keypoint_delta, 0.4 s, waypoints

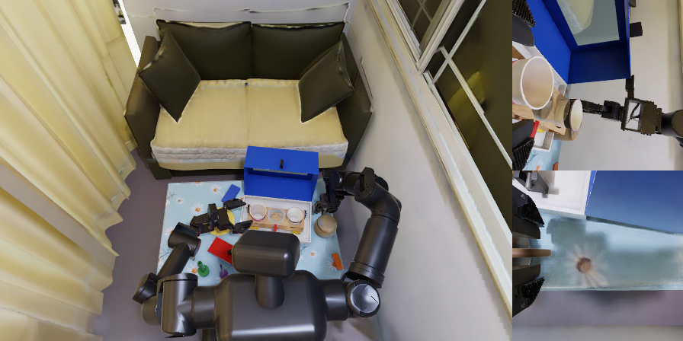R 331 1349 646, -1 99 10, 100 1 4, 31. L -15 1252 597, 93 15 35, 36 -2 -93, 82. Camera 1392, 1 84 55, 100 -1 0

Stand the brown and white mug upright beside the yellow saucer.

R501521502531500502469500500 L500499500502502496498501504
